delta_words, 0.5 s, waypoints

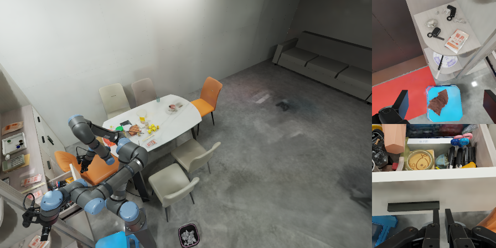R -979 1483 865, -53 76 -37, -57 0 82, 9. L -730 1044 273, -47 87 -15, -27 2 96, 88. Camera 1470, 0 70 71, 100 0 0

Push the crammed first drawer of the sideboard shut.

R left 31 down 47 near 33 tipnear 1 ccw 2 tipleft 1 close 9
